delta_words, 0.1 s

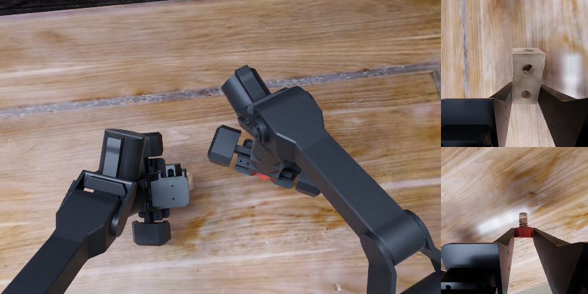R 72 672 230, 0 100 6, 94 2 -34, 21. L -107 705 224, 29 85 45, 8 44 -89, 25. Camera 766, -1 92 38, 100 1 0

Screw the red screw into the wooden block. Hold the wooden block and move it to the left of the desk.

R left 1 up 8 near 12 tipnear 1 ccw 6 tipleft 2 close 21 L right 9 up 4 near 5 tipaway 4 cw 1 tipright 4 close 25
